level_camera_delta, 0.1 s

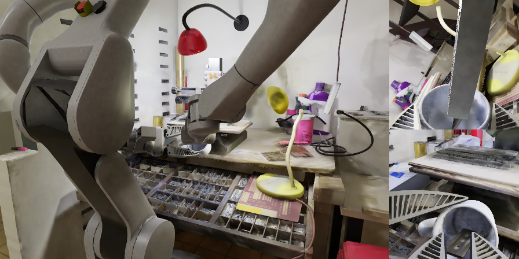R 2 226 865, -5 43 90, 100 0 6, 27. L -1 236 888, 97 9 23, 5 85 -53, 83. Camera 320, 0 21 98, 100 1 0

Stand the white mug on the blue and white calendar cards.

R503509513500500500490 L500500500500500500460
